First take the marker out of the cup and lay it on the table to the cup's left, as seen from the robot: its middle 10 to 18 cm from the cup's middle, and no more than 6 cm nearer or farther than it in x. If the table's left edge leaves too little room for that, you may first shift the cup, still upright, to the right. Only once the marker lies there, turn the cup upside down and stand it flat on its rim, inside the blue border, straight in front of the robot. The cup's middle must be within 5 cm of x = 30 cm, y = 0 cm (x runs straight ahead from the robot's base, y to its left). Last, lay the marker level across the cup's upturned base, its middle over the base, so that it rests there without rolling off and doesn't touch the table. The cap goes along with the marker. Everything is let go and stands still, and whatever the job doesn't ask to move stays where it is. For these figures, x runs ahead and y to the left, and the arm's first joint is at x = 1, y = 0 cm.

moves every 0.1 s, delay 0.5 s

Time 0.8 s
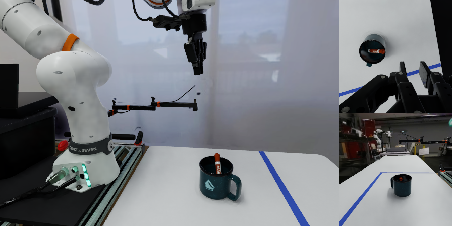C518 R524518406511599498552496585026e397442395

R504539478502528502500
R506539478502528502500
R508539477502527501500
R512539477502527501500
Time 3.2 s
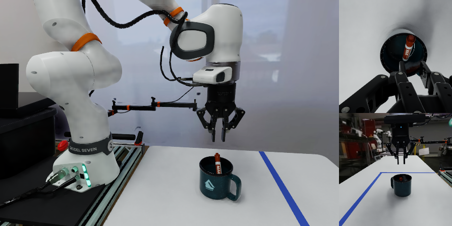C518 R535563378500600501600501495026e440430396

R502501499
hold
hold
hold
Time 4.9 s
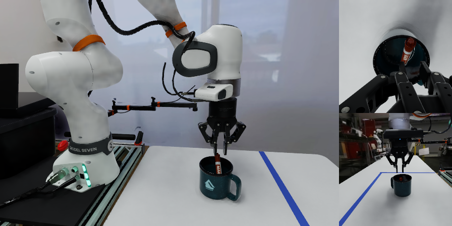C518 R537577378500600499600500497026e453431388

R498510499
R499504498
R499501497500500500473
R499500497500500500473
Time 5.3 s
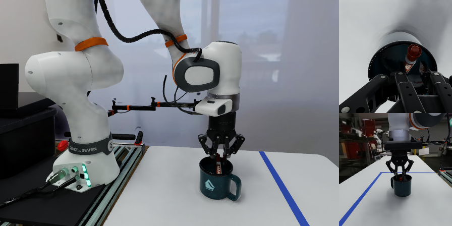C518 R537586378500600499600500497026e461433381

R499500497500500500477
R498501497500500500484
R498501497500500500484
R498500497500500500484
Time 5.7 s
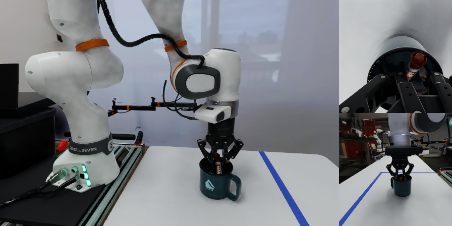C518 R537588379500600500600500497023e464434378

R498500498
R498500500
R498500500
R498500501
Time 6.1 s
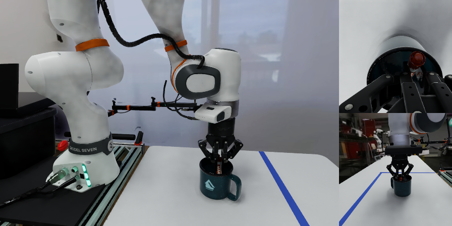C518 R537588378500600500600500496016e464434378

R498484501
R498467502
R498445505498499500490
R496428507496499501490
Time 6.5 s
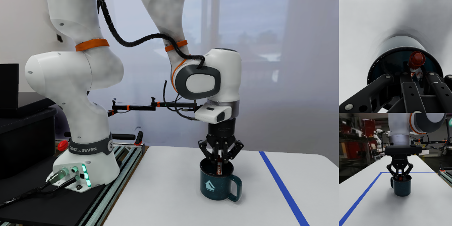C518 R537588378500600500600500496016e464434378

R496429508494499501490
R495438508495499500490
R493459506496500500490
R492477504
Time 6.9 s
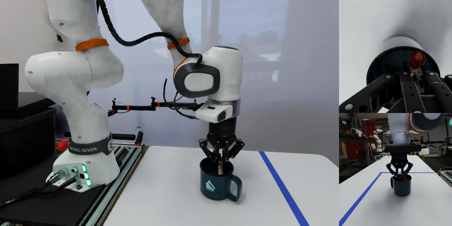C518 R537586378500600503600500496016e461433380

R491490502
R491497502501501503490
R492499503501501503490
R494497502
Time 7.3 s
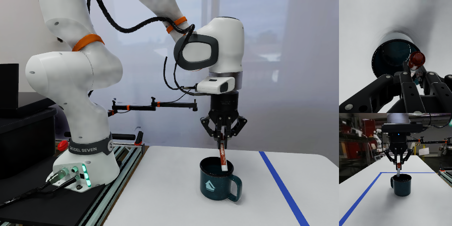C518 R539567380502600498600498498016e446430393

R497496501
R499496501
R500497500
hold
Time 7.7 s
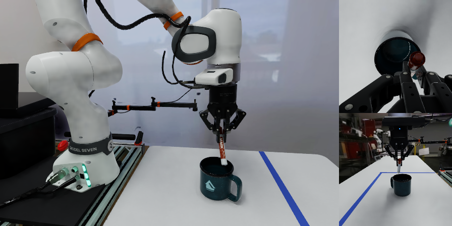C518 R537565380501600498600499497016e442431396

hold
hold
hold
hold
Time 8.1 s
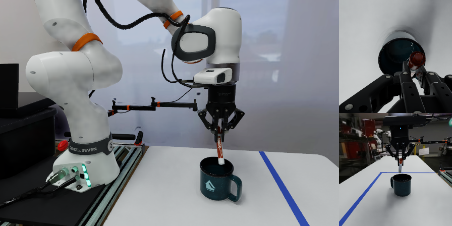C518 R536564380500600498600500497016e441431397

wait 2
R499502509495495500490
R498503518490490500490
R497504525485486499490
R496503526481485498490
R496503526480484496490
R497502525479483494490
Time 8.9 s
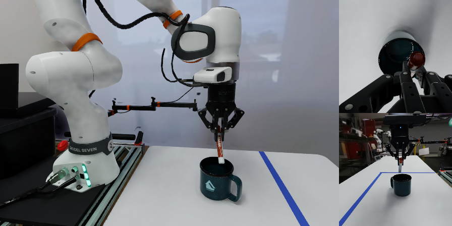C518 R536564381500600498600500498016e440431398

R499502525480483492490
R500502525480482491490
R502504524480482490490
R503507523481482490490
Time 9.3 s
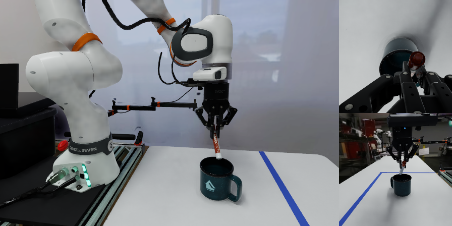C518 R534566390499599484599503513016e439432402

R504512522481482489490
R505517522482482488490
R506527520483483488490
R507534517484484487490
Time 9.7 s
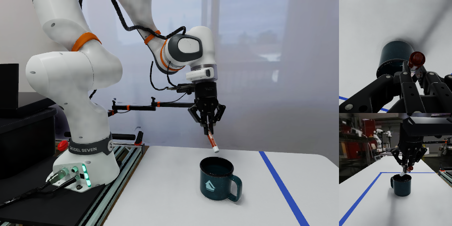C518 R532567400508594465595503530016e434434409

R509528511489487489490
R510531506491489490490
R512534504492490491490
R513532505493491492490
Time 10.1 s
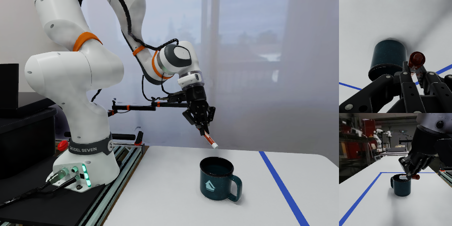C518 R530573407522584451589503546016e432439420

R514532506494492492490
R516528509495492491490
R516526513497493492490
R515523514498493493490e497537529
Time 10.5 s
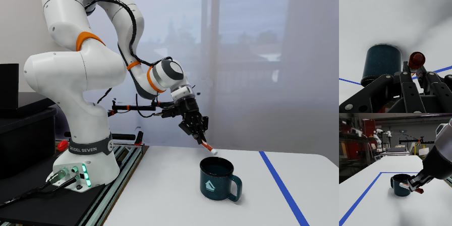C518 R529583408532576444585503553016e431447434

R515518516500494494490
R514516517501495495490
R513513517503496496490
R512513518504496496490
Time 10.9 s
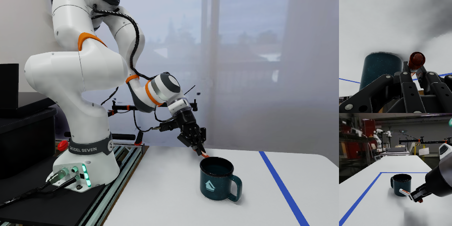C518 R529593406538570439582504557016e431458445

R511513518504496497490
R510513519504496497490
R510512519505497497490
R510511519505497497490
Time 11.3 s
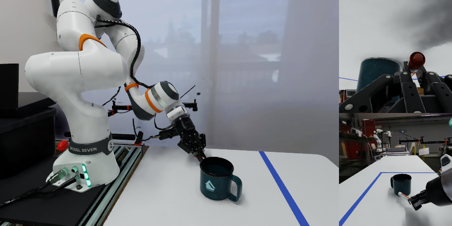C518 R530597405542565437581505558016e431466451

R510508519505497498524
R510506519506497498524
R509505519506497498523
R509504520506497498514
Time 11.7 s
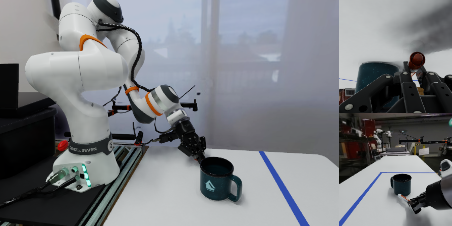C518 R530600405543564437581504559016e431469453

R508504520506497498500
R507503516504498499500
R505502510503498499500
R503501505
